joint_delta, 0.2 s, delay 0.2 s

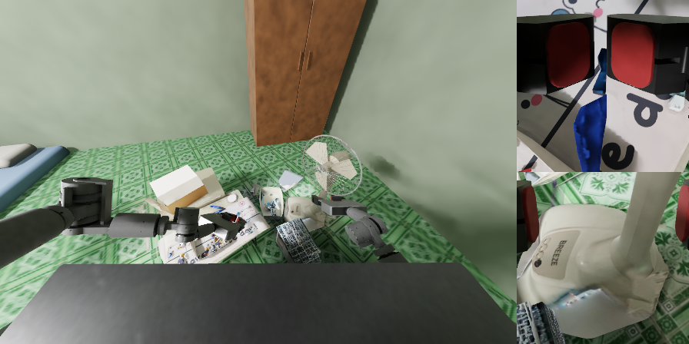R joints 102 -90 73 85 -14 -52 -157, 693 -422 153, 73 -2 -68, -2 -100 2, 106. L joints -146 -74 12 88 -17 -54 106, 578 139 97, 55 -26 -79, -48 -88 -4, 2. Torso joints 266. Base. Camera 134 -1 952, 71 1 -70, 0 -100 -1

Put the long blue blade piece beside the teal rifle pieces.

L503485474460468531567498 B500500500
